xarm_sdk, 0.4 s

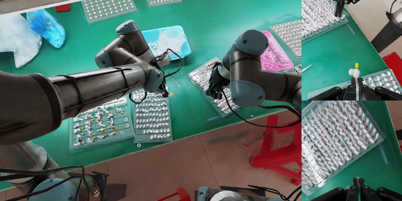R 433 -177 101, 4 10 -99, -100 0 -4, 5. L 419 9 89, -38 -47 -80, -93 19 32, 7. Camera 69 16 765, 42 7 -90, 8 -100 -4
right.set_servo_cartesian([432.9, -176.6, 101.1, -177.8, 5.7, -90.0])
right.set_gripper_position(52)
left.set_servo_cartesian([419.5, 8.7, 88.6, 158.0, -30.3, -90.1])
left.set_gripper_position(66)

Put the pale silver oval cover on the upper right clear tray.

right.set_servo_cartesian([454.8, -266.8, 56.6, -177.2, -0.3, -89.9])
right.set_gripper_position(0)
left.set_servo_cartesian([427.8, -59.0, 89.3, 157.8, -30.2, -90.0])
left.set_gripper_position(0)
